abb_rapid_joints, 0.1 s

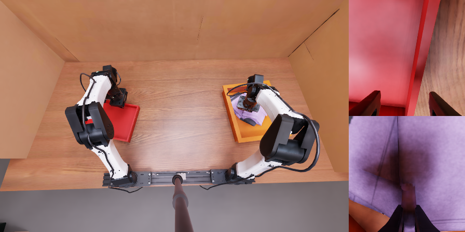R joints -12 108 73 -46 15 9, 354 -377 73, 9 -29 -95, -41 -88 23, 9. L joints 10 125 98 -65 0 -74, 403 317 66, -3 -1 -100, 99 -12 -3, 44. Camera 63 32 796, 33 -1 -94, -2 -100 0
T_ROB_R: MoveAbsJ [-12.2,107.9,72.8,-45.7,15.1,9.3], vmax, fine, tool0;
T_ROB_R: g_MoveTo 9.2;
T_ROB_L: MoveAbsJ [9.6,124.7,97.9,-65.1,-0.1,-74.0], vmax, fine, tool0;
T_ROB_L: g_MoveTo 44.4;

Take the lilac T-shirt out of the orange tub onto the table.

T_ROB_R: g_MoveTo 0.0;
T_ROB_L: MoveAbsJ [9.6,124.6,98.7,-65.3,0.1,-73.5], vmax, fine, tool0;
T_ROB_L: g_MoveTo 44.6;
